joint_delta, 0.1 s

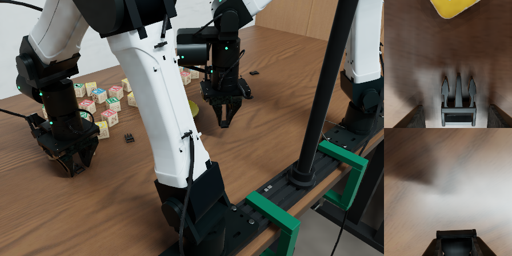R joints 51 105 70 -57 -1 84, 204 -4 56, -3 -2 -100, -56 -83 3, 18. L joints 9 109 66 -46 0 -1, 323 310 13, -1 0 -100, 20 -98 0, 38. Camera -212 458 456, 62 -54 -56, -65 -76 0

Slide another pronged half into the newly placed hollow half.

R524538536514498618482 L500500500500500500499
